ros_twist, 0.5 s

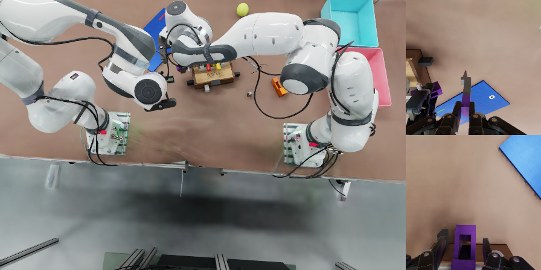R 307 142 114, -3 3 -100, 97 24 -2, 51. L 157 217 247, 52 14 -85, -26 97 0, 12. Camera -246 9 1035, 22 1 -98, 6 -100 0

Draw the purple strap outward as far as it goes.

right_twist: {linear: {x: -0.001, y: 0.000, z: -0.001}, angular: {x: 0.00, y: 0.01, z: 0.00}}
right_gripper: {position: 0.050}
left_twist: {linear: {x: 0.000, y: 0.000, z: 0.000}, angular: {x: 0.00, y: 0.00, z: 0.00}}
left_gripper: {position: 0.000}
